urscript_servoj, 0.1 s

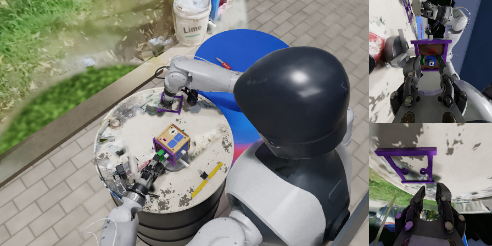R joints -14 -76 26 -51 149 4 -76, 591 -105 52, 21 16 -96, -59 81 1, 27. L joints 22 -29 16 -92 -70 -43 -31, 392 122 129, 32 -95 1, 0 1 100, 42. Camera -13 398 1192, 36 -37 -86, -72 -70 0
servoj([-0.2437, -1.3258, 0.4595, -0.8872, 2.5952, 0.0658, -1.3181]) # right
rq_move(198) # right
servoj([0.3786, -0.5082, 0.2753, -1.6071, -1.2253, -0.7551, -0.5435]) # left
rq_move(167) # left

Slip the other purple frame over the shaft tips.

servoj([-0.2548, -1.3769, 0.4432, -0.7754, 2.5775, 0.1064, -1.2560]) # right
rq_move(196) # right
rq_move(166) # left
